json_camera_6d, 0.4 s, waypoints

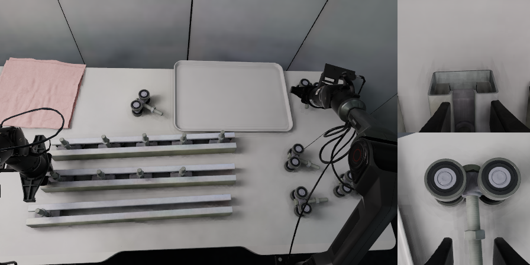R 359 -113 951, 8 -10 99, 96 28 -5, 29. L -401 114 782, -9 42 90, -5 -91 41, 30. Camera 843, 9 -42 -90
{"right": {"position": [0.359, -0.113, 0.951], "rotation": [0.277, -0.953, -0.118, 0.957, 0.285, -0.051], "gripper": 0.029}, "left": {"position": [-0.401, 0.114, 0.782], "rotation": [-0.995, 0.012, -0.100, -0.053, -0.908, 0.415], "gripper": 0.030}}

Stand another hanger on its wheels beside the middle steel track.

{"right": {"position": [0.361, -0.110, 0.998], "rotation": [0.266, -0.955, -0.130, 0.961, 0.274, -0.045], "gripper": 0.026}, "left": {"position": [-0.400, 0.123, 0.790], "rotation": [-0.995, 0.023, -0.098, -0.064, -0.897, 0.438], "gripper": 0.030}}
